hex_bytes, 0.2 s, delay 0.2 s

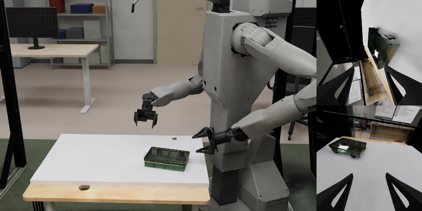R -73 783 1834, -7 34 -94, -99 -11 3, 81. L 180 773 1583, -96 28 -1, 28 96 0, 75. Camera 881, 0 34 94, 100 0 0

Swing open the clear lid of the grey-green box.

8187FD8E693E7FE76819B8048108177FE80F8043F2
